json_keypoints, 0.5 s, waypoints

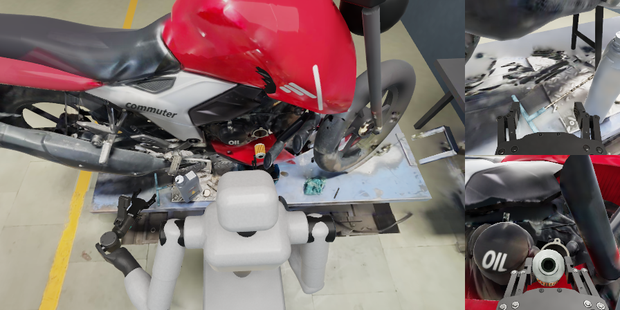R 315 -82 401, 58 22 78, 3 -97 25, 42. L 257 443 189, 90 -34 -28, -36 -93 -3, 72. Camera -188 28 1308, 50 0 -87, -3 -100 -2
{"right": {"points": [245.4, -108.8, 307.1, 314.1, -52.5, 393.5, 316.0, -112.2, 408.9]}, "left": {"points": [149.2, 484.5, 222.2, 240.2, 400.5, 187.5, 273.7, 486.5, 190.1]}}

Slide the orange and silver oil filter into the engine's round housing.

{"right": {"points": [285.9, -110.2, 319.5, 337.5, -62.2, 419.5, 336.3, -109.0, 431.0]}}
